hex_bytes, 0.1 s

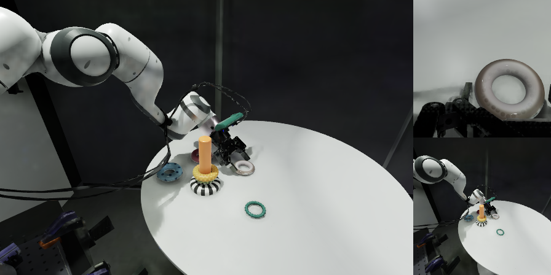R 124 495 653, 60 64 -48, -63 0 -78, 87. Camera 512, -1 49 87, 100 2 0

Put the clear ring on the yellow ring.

802803824800800800000
